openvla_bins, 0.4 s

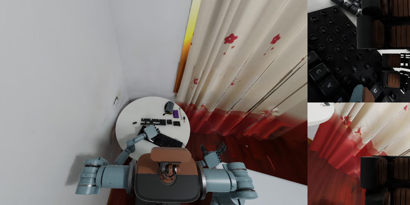R 473 381 1036, 0 -21 98, -100 1 0, 144, tips -79 -43 124, -125 -204 92, -100 -217 86, -14 -82 62, 6 -92 53. L 1 320 1227, -20 41 89, 61 -66 44, 28, tips -72 80 102, -72 115 108, -50 129 109, -12 82 61, 8 92 54. Camera 1176, 1 -64 -77

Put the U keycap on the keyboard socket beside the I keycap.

128 128 128 128 128 128 253 128 128 128 128 128 128 128 128 128 128 128 128 128 128 128 127 118 117 136 133 124 56 128 128 128 128 128 128 128 128 128 128 128 128 128 128 128
